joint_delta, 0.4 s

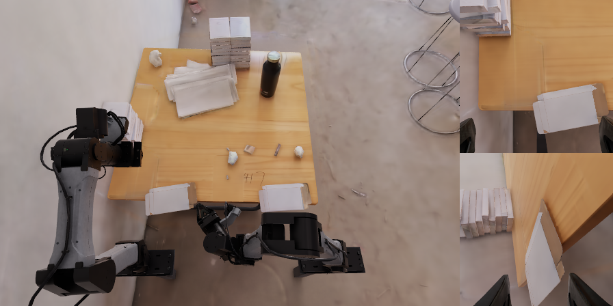R joints 85 123 45 53 50 103, 166 114 44, 82 51 -27, -16 -25 -96, 42. L joints 3 71 86 -78 2 4, 263 319 280, 45 -1 -89, -3 -100 -1, 89. Camera -110 16 986, 47 0 -88, -1 -100 -1

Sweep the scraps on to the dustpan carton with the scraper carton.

R536692675640630470499 L500500500500500500499
